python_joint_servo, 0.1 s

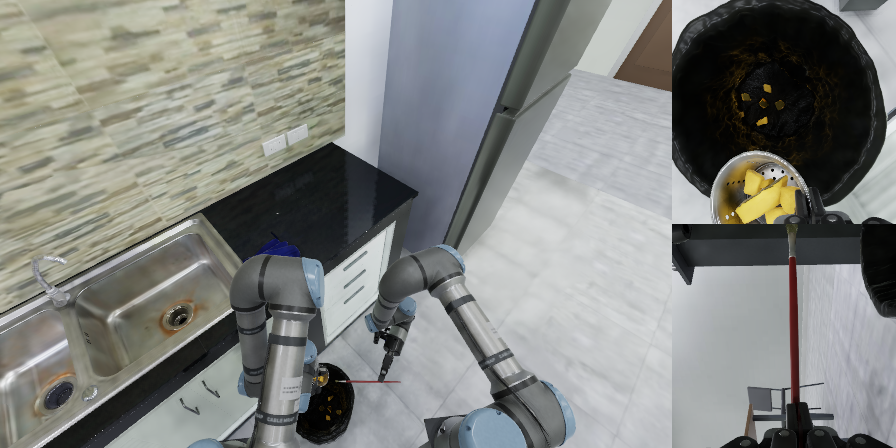R joints -74 -174 -88 -98 138 -90, 263 -161 -385, -85 53 0, -1 -1 -100, 5. L joints -102 -154 -140 26 92 168, 295 115 -378, 4 3 -100, 1 100 3, 6. Camera -53 5 872, 68 -3 -73, -8 -100 -3
right.servo_j([-1.299, -3.040, -1.543, -1.702, 2.404, -1.567])
right.gripper.move(0.005)
left.servo_j([-1.783, -2.688, -2.446, 0.454, 1.609, 2.932])
left.gripper.move(0.006)

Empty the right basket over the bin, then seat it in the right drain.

right.gripper.move(0.000)
left.servo_j([-1.793, -2.736, -2.443, 0.490, 1.625, 2.949])
left.gripper.move(0.000)
